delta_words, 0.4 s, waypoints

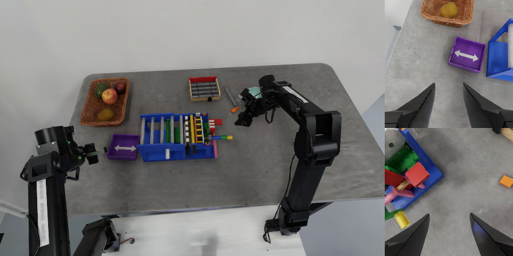R 190 757 560, -50 86 13, 56 21 80, 55. L -355 639 338, -12 81 57, 97 -2 24, 35. Camera 865, -1 82 57, 100 1 0

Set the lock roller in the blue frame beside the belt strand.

R left 4 down 4 away 13 tipnear 3 cw 6 tipright 3 open 1 L right 0 close 1
